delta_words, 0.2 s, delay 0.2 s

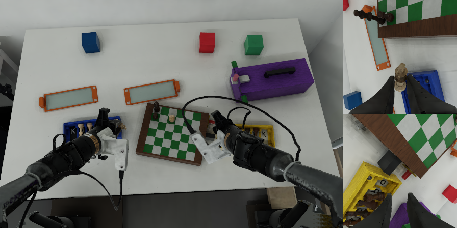R 144 782 264, -8 84 53, -53 -49 69, 19. L -160 778 271, 33 72 61, -13 67 -73, 15. Camera 853, 0 93 37, 100 0 0

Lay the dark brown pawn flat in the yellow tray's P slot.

R left 47 up 18 away 10 tipnear 3 cw 10 tipleft 22 close 1 L left 34 down 10 near 4 tipaway 2 cw 8 tipleft 14 close 15
